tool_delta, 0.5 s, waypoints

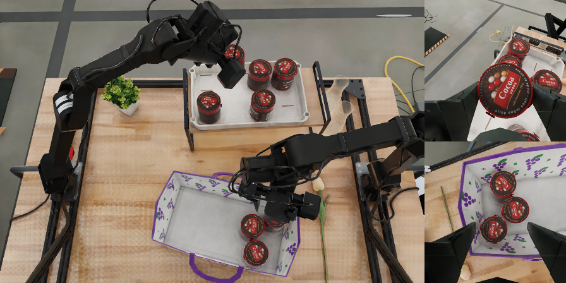R 141 865 192, -10 93 -36, -94 3 34, 74. L 41 730 559, 61 70 36, 52 -1 -85, 65. Camera 1025, -1 91 41, 100 1 0

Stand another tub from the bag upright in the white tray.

R569511575516504451501 L507490508498503503487
